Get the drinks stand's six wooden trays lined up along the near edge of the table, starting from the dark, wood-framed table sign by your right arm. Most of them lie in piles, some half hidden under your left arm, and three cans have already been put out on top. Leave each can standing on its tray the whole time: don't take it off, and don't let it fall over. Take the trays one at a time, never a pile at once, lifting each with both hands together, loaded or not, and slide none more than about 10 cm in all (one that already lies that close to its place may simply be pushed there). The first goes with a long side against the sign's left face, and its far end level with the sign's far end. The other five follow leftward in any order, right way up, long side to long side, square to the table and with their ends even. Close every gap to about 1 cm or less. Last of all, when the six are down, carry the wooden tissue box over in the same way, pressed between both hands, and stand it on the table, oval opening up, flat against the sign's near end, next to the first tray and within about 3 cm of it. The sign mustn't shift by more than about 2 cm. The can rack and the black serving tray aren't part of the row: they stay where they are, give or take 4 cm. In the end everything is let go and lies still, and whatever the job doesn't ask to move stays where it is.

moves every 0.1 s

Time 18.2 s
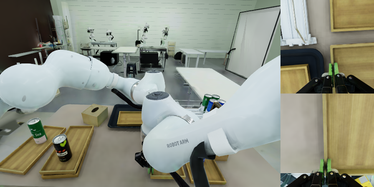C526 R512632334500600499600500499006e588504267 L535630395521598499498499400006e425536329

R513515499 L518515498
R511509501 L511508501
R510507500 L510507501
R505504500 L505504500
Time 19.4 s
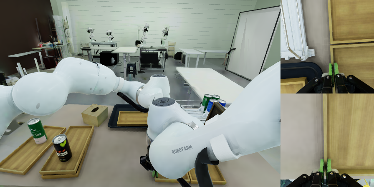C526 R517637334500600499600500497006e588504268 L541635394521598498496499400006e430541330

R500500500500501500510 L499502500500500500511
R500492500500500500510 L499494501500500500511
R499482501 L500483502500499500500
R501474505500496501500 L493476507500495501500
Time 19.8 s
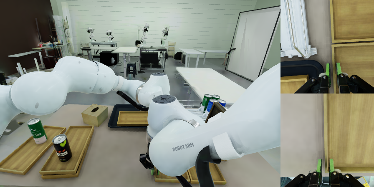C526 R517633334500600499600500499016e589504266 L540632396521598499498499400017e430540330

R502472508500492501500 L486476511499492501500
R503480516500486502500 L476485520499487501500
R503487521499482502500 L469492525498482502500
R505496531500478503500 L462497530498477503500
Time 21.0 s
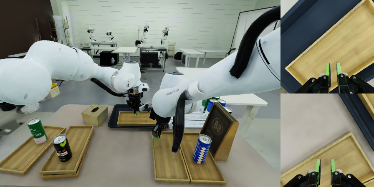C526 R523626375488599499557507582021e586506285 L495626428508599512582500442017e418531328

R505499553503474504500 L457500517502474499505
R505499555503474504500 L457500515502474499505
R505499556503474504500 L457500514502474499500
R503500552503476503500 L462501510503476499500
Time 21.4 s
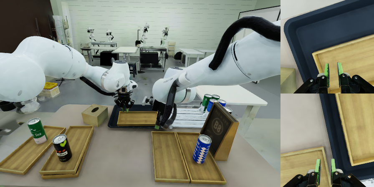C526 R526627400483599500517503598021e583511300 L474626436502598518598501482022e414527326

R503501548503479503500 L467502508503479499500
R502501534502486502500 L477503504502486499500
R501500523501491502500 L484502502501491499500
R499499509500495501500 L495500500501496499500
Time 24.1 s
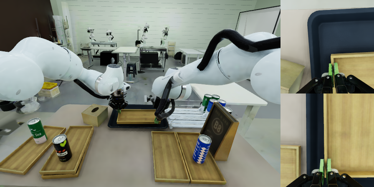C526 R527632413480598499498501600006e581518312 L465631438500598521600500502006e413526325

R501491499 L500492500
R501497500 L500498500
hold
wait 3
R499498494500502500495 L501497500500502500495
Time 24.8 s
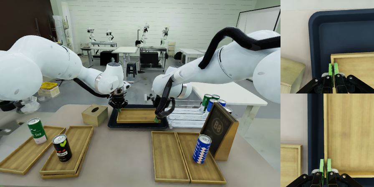C526 R527629413480598499498501600006e581517311 L465629438500598521600500502006e413525325

R497495488500505500495 L501495499500505500495
R493492475501510500495 L503491497500510500495
R490490466501513500495 L505490495500513500495
R487491457501517500495 L508491492500517500495
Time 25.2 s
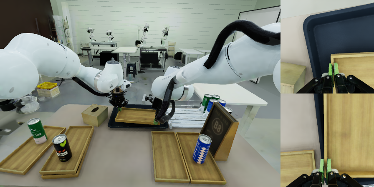C526 R523626402480598502514501599006e582512302 L467625438503598521599500485006e412524324

R485493453500520500495 L511493491500519500495
R482496452501521500495 L513495490500520499495
R481498453501521500495 L514497489499520499495
R480499456501521500495 L516498488499521499495
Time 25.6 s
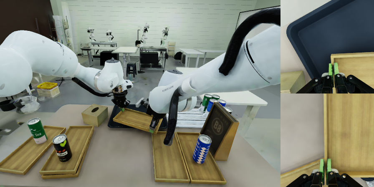C526 R516624383481598508543501590006e584507288 L472624434509598519590500456006e410522322

R479499457501521499495 L517498488500521500495
R479499460501521499495 L519499486500520500495
R478500460501521500495 L520499484500520500495
R477500463500521500495 L521499482499520500495
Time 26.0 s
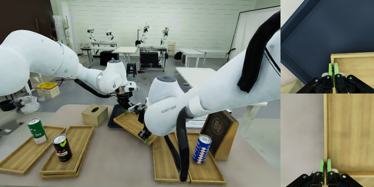C526 R506624366485598513568501573006e585505280 L481624428514598515573500431006e410522322

R476501464500521500495 L521499481499521500495
R476501466500521499495 L522500479500521500495
R477502467501520499495 L524501477500520499495
R477502469501520499495 L524501475500520499495
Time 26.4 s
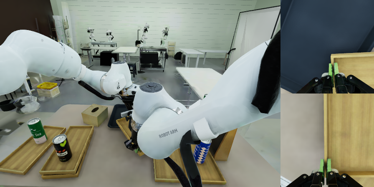C526 R496625352490598517587501549006e584505277 L491624419519598510548500412006e411522321

R476502472501521500495 L523501474500520500495
R475503474500521500495 L523502472500521500495
R475505475500521500495 L523503470500521500495
R477507478500520499495 L522505469500520500495
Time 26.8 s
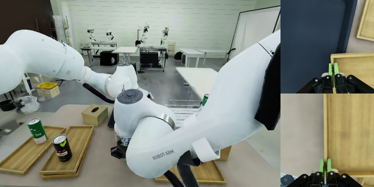C526 R486626341495598520598501520006e580506278 L501626407521598504519500402006e412521320

R478509480500519499495 L521507469500518500495
R483513485500515499495 L517511474500515500495
R487516489500512500495 L514514479500512500495
R493517494500507500495 L509516488500507500495
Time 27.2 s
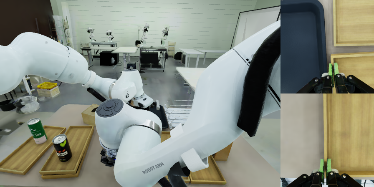C526 R480631336500598520600500500006e575508283 L508631397521598499499499400006e413522320

R497518497500504500495 L506517493500503501495
R502514499 L505513498
R505511500 L507510499
R505505500 L505504500
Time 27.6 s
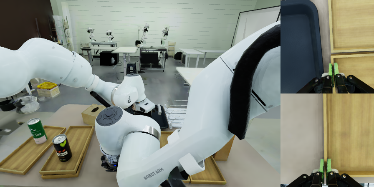C526 R481636335501598520600500498006e573509285 L510635396521598499497499400006e415524322

L502501500
hold
hold
hold
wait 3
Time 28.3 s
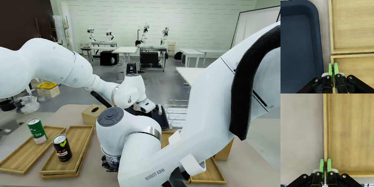C526 R481636335500598520600500498006e573509285 L510635396521598499497499400006e415524322

hold
hold
R500500500500500500514 L500501499500500500514
R500500500500500500511 L500501499500500500511
R499491499500500500510 L499493499500500500511
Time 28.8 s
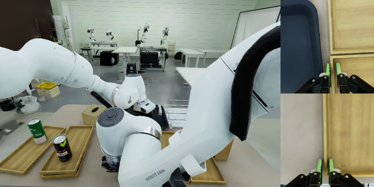C526 R481636335500598520600500497015e573508285 L510636395520598499497499400017e415524322

R498482500 L498483500
R495474500499495499500 L488475499499496500500
R492473498498491499500 L480476496498492501500
R483481498497486499500 L463484496497486501500
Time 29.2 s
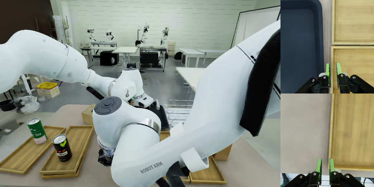C526 R478627335499598519600500507016e575508282 L504628395519598499507498400017e412519317

R478487497497481498500 L453490494496481502500
R472495497497476498500 L439493495496477503500
R469497498497474498500 L436493496496475503500
R468498498497474499500 L434493495496475503500
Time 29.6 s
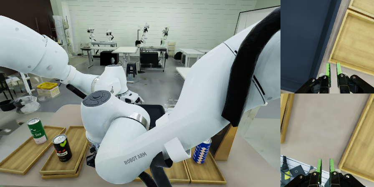C526 R467625333495599515591499541016e571510286 L480625395515599499540493409017e406512307

R467499498497474499500 L434494496496474503500
R468499498497473500500 L435494496497474503500
R468498499498473500500 L436494496497474503500
R468497499499474501500 L435495495498474504500
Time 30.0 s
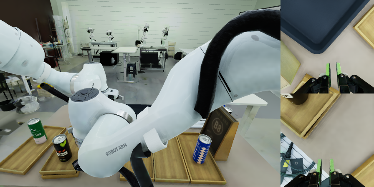C526 R454625332489599509568500573016e565514293 L453623394511599499573492432017e401507296

R468497500499474501500 L435495496498474504500
R468498501499473501505 L436496496498474504505
R468498503500473501505 L435497496498474503505
R468497503500473501505 L435499497499474503505
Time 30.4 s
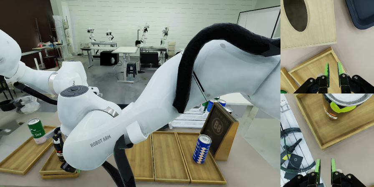C526 R440624332485599504535501594022e559520300 L425622394506600499594494466022e397505289

R468497502500474502500 L435499496500475504500
R471497503500477502500 L442500496500477504500
R475498503501479502500 L449502497500479503500
R483499502501485501500 L465503498500486502500
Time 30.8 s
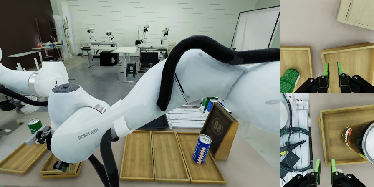C526 R430624332481598500505501600022e554526306 L404623393502600500600498496022e394504286

R488498502501490501500 L476503499500491502500
R495499502501495500500 L492501499500496501500
R498499501 L497500499
hold
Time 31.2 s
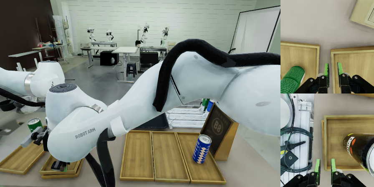C526 R427624332480598499497500600022e553528307 L398623393500600500600500503022e394504286

R500499502
R500499502
hold
hold
hold
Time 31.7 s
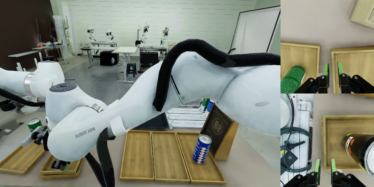C526 R427624333481598499497500600022e553528307 L398623393500600500600500503022e394504286

hold
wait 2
R500507499 L500507500
R501514498 L500515500
R501519499 L500520500
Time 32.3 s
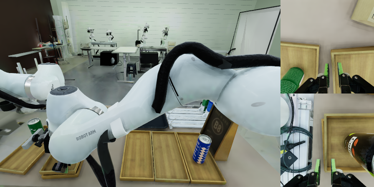C526 R427626332481598499496501600022e552529308 L398626392500600500600500503022e394504286

R500519500 L500520502
R499511500500500501478 L500511501500500500478
R499506500500500501478 L499506501500500500478
R500501501500500500480 L499501501500500500480
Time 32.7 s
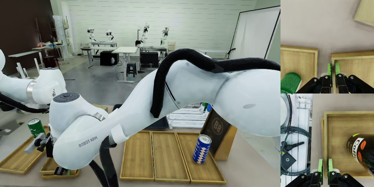C526 R427631332480598499496501600009e551530309 L398631393501600500600499503008e393505290

R501501501500500500489 L500501501500500500491
R501500500500500500494 L500501500500500500495
R501500500500500500494 L500501500500500500495
R501494500500500500494 L500494500500500500495
R501488500 L500488500
R501482500 L500483500
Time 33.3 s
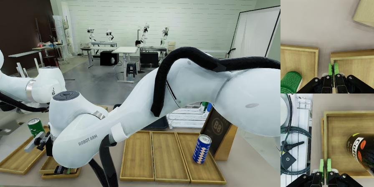C526 R427629332480598499496500600006e552529309 L398629393501600500600499503006e393504288

R500481500 L500482500
R500490500 L500491500
R500496500 L500497500
hold
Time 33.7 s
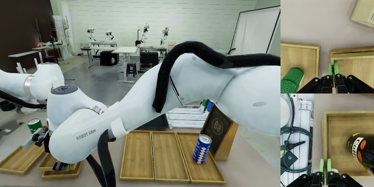C526 R427626332480598499496501600006e553528308 L398625393501600500600499503006e394504286

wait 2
R505498500 L506498500
R510497499500501500495 L512497500
R521497498500502500495 L524497500500502500495
R528497497500503500495 L532497500
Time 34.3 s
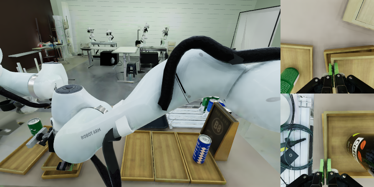C526 R433625332481598499498501600006e557524306 L404624393501600500600499501006e395504286

R539500496500503501495 L544500500500503500495
R544502496501503501495 L550503500500503500495
R549505496501503501495 L554506499
R550505496 L553507499500502501495
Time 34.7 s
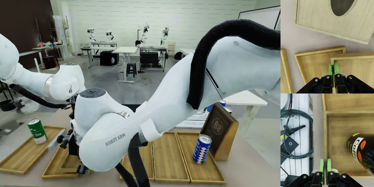C526 R451626330481598500502500600006e567515298 L425626392501600501600499497006e397505289

R547506497500502501495 L549508499
R545508498 L546510500
R532512498 L532514499
R523514499 L523516500
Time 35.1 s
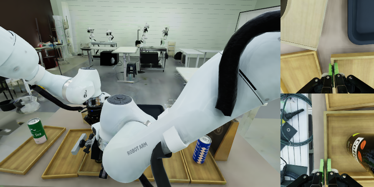C526 R467631329481598500503501600006e574509289 L442630391500600500600500496006e400507295

R512514500 L512516500
R509513501 L508514502
R506509500 L506510501
R505508500 L506509502
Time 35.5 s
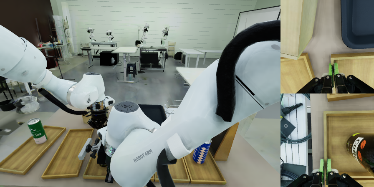C526 R471636329480598500503501600006e575509289 L446636391500600500600500496006e401508299

R503504501 L504505502
L501501502
hold
hold
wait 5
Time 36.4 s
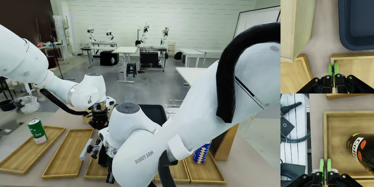C526 R472636329480598500503500600006e575509289 L447636392500600500600500496006e401508300

R500500500500500500514 L500501500500500500514
R500500499500500500511 L500501500500500500511
R500493499500500500510 L499495500500500500511
R500486498 L499486500
